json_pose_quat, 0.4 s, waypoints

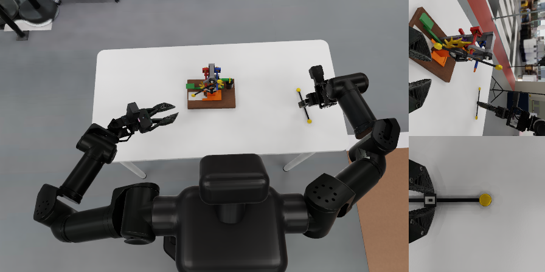R 511 -420 19, 23 3 -97, 19 -98 2, 20. L 424 179 184, 43 -84 -33, -89 -46 0, 27. Camera -24 57 1250, 30 0 -95, -2 -100 -1
{"right": {"position": [0.511, -0.420, 0.019], "rotation": [0.003, -0.989, -0.096, -0.116], "gripper": 0.020}, "left": {"position": [0.424, 0.179, 0.184], "rotation": [0.303, 0.697, -0.424, 0.492], "gripper": 0.027}}

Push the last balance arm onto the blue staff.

{"right": {"position": [0.508, -0.392, 0.067], "rotation": [-0.004, -0.975, -0.114, -0.192], "gripper": 0.000}, "left": {"gripper": 0.028}}
